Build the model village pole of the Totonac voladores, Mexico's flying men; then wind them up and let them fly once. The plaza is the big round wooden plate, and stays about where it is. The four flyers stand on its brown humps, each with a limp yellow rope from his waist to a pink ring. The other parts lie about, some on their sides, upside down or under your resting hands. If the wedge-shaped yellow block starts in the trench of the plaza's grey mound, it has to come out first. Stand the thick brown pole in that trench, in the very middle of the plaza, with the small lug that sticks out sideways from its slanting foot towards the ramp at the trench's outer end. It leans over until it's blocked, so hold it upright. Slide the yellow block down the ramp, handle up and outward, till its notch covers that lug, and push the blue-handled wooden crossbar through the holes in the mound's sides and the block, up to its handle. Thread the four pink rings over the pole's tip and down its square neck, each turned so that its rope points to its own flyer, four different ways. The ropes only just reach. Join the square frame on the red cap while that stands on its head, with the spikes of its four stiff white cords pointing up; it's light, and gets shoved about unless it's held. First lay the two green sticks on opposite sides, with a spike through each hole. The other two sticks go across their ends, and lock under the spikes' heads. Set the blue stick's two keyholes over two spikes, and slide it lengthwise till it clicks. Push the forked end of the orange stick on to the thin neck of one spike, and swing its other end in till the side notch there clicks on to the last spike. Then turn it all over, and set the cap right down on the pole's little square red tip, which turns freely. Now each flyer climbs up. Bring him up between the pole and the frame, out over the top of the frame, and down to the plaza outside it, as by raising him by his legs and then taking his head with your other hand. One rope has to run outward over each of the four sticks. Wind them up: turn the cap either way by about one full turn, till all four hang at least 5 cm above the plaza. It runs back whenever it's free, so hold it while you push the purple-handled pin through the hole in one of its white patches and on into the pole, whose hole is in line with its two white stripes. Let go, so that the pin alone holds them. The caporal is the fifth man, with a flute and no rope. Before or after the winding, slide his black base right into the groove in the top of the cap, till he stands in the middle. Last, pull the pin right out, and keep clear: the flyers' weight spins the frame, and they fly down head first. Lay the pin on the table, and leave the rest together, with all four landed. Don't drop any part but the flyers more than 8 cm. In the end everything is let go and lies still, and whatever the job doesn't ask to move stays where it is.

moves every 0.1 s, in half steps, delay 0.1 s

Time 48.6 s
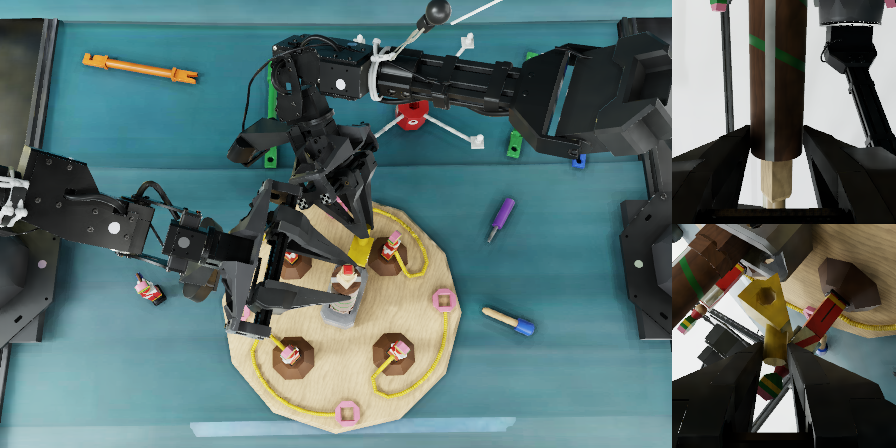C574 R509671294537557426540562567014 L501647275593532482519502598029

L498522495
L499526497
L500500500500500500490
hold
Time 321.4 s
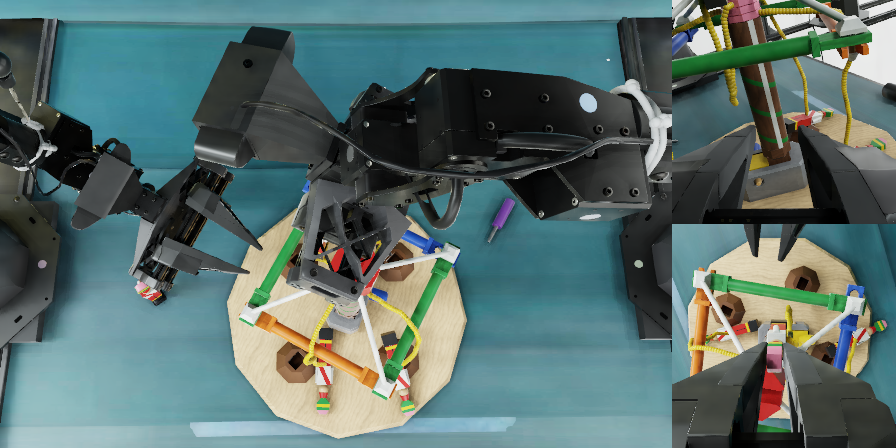C574 R494618282464593504530508595008 L474653281587496452453520414025

R464502519500498521500 L455480439543502492500
R443522526497502523500 L469478449541502488506
R434534535494504524500 L479474455537504486506
R446556537485500508500 L490472460535504485505
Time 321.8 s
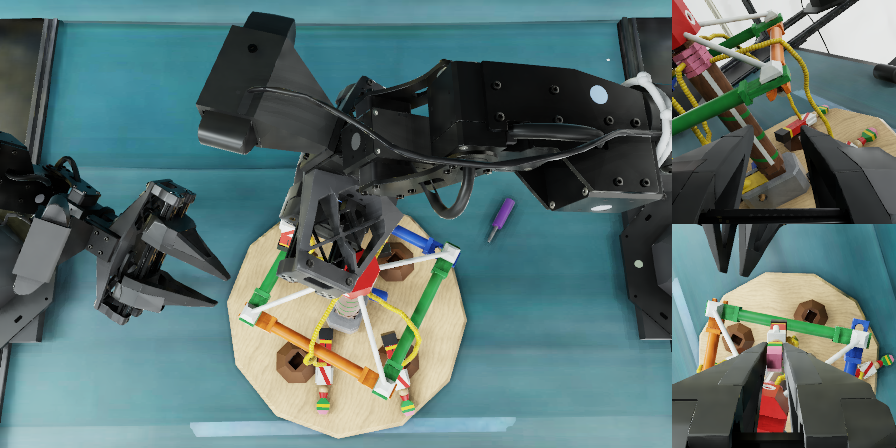C574 R488618284452587502528513595008 L467647271587501451456547423028

R460576540477496488500 L493470462534504484500
R475574534481498481500 L496482473522502489500
R478572532478496477500 L499478472523502487500
R480574528475494475500 L501472469528502486500
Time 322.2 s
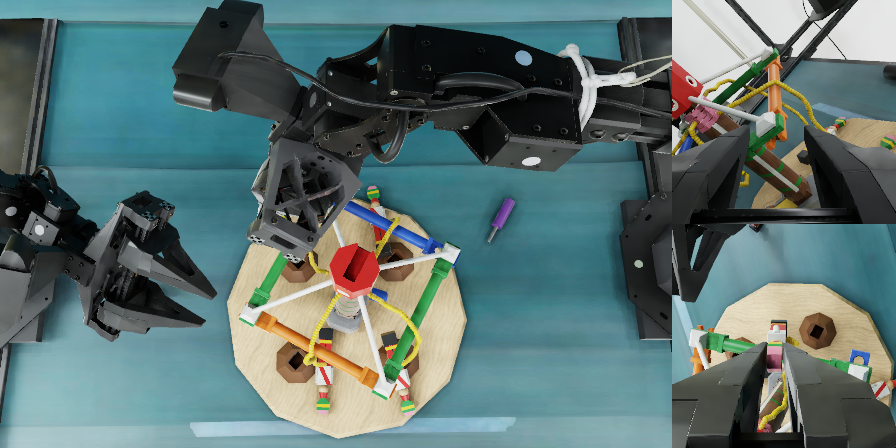C574 R483627289455589492528522593008 L466641265587501450462566435032

R482562524482494479500 L499480472522502489500
R483562532480496478500 L503474470523502487500
R482570533475494475500 L506462467526502482500
R485560524479494480500 L506466472518504487500
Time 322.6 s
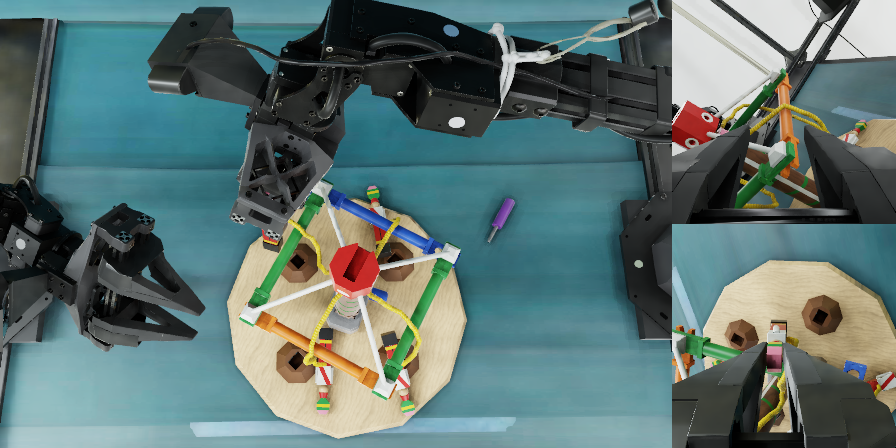C574 R481637292468592479529530591008 L464636261586500450469579447032

R487564527483496482500 L507466470518504487500
R487570525480494482500 L510458469525502484500
R490568519482494483500 L507462465521502486500
R492570519490496490500 L509466471520500488507
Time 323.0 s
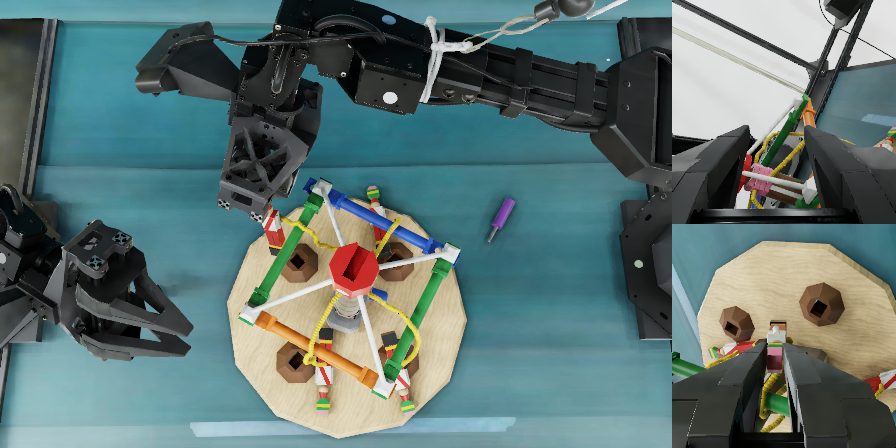C574 R480647295480593468531537588008 L464629256586499448477589460032

R493570512 L512472477521498491507
R494572506 L513474480520498493500
R498556504 L511482483514498496500
R498550504 L515490490513498500500
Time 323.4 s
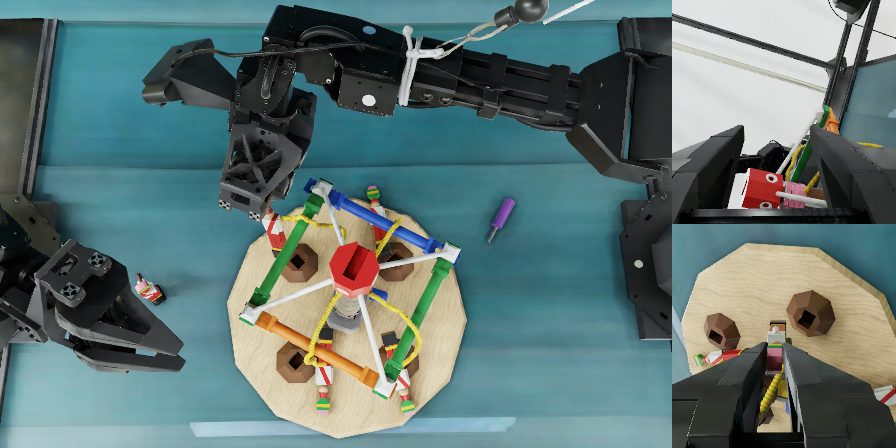C574 R479656297482592466531538587008 L464625253586500449484595473038

R498548504 L516494495513496500500
R498546504 L516496495515496501500
R498542504 L513498493512496502500
R499536502 L513498493509498500500
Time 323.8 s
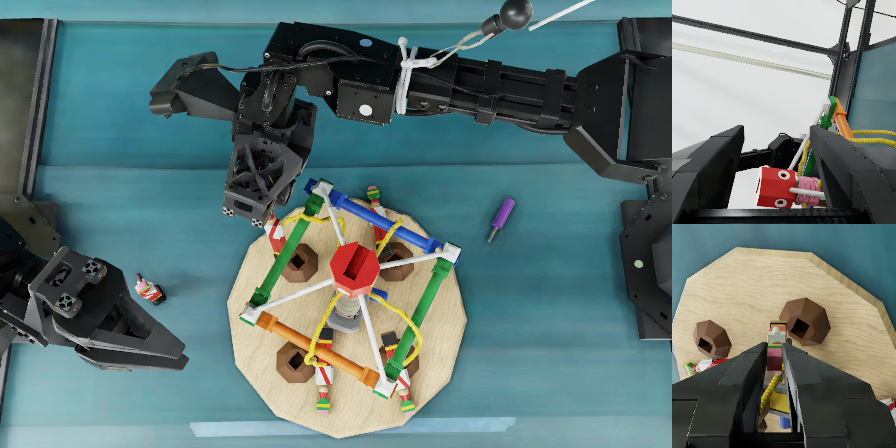C574 R479662297482592466531538587008 L465624253588504452486597481038

R501536503 L513496493507498499500
R501532503 L513496493506498501500
R500526500 L517496493519496503500
R499522502 L522496494531492505500
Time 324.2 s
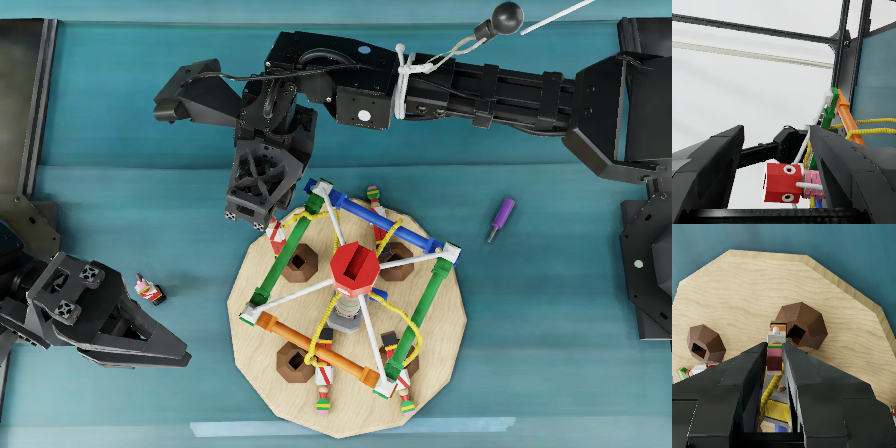C574 R479664297482592466531538587008 L466624253589506455487598488038

R499518502 L518496492523494503500
R499518502 L514496491509498505500
R501516503 L511496492
R499516502 L511496492
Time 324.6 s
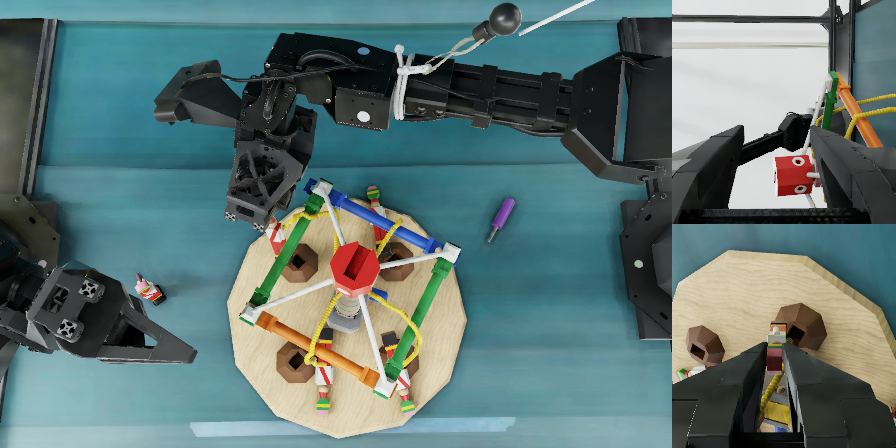C574 R479665297482592466531538587008 L467624253590513459486599500038

R501512503 L510496494
R501508503 L509496491
R500504504 L507500492
R501502503 L503500495
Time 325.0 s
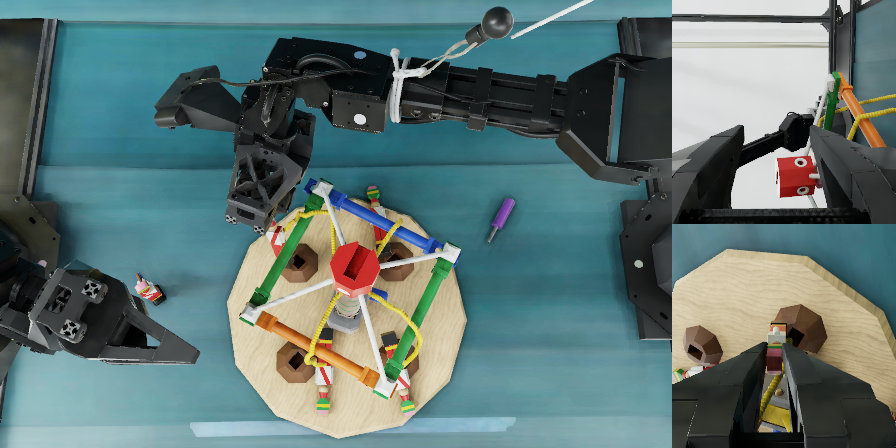C574 R479667297483592465531539587008 L468623253590513459485599500038

hold
hold
L506500501517498502506
L512498502531496505506
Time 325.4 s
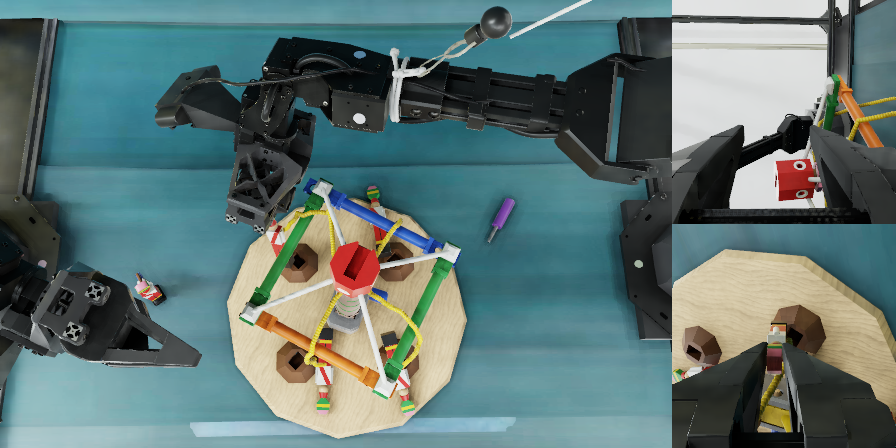C574 R479667297483592465531539587008 L468623252590514459484599500039

L514500503541494508505
L514500503544494510500
L513498505546496511500
L513498505545496513500
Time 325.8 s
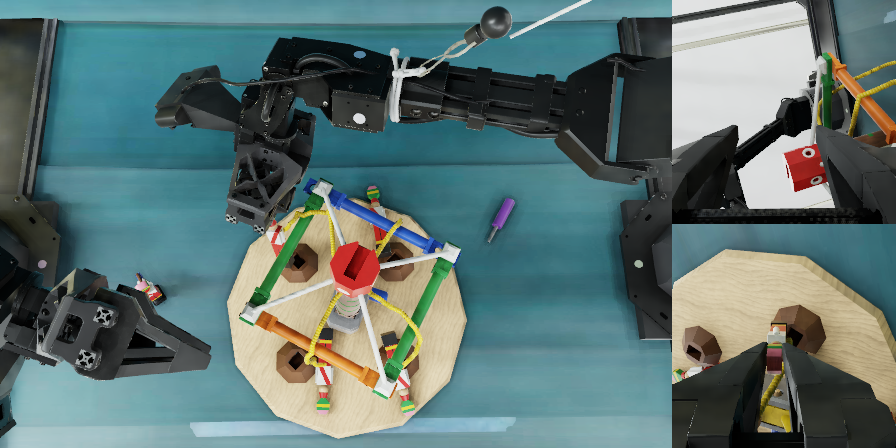C574 R479667297483592465531539587008 L471623253590528467479595523045

L513500505540498519500
L513500505539498521500
L513498505538500523506
L513496505538502523506
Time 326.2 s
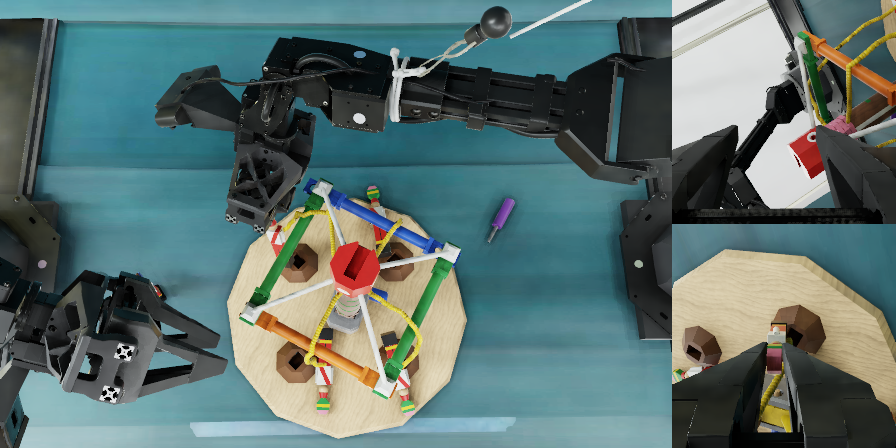C574 R479667297483592465531539587008 L473623254587545478469583547047

L512498504537504524505
L512498504536504526500
L512496504534506530500
L511496506533508532500
